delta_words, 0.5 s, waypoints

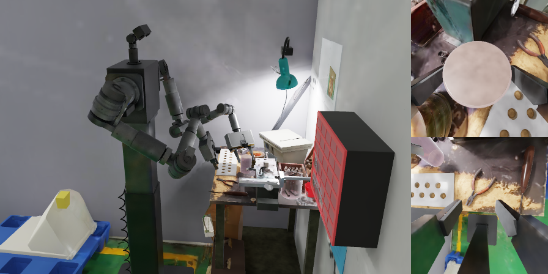R 55 761 1683, 41 91 8, -6 11 -99, 44. L 220 798 1830, 26 76 -59, -91 -1 -41, 80. Camera 871, 0 34 94, 100 0 0

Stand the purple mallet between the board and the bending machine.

R close 1 L left 2 up 13 away 6 tipaway 0
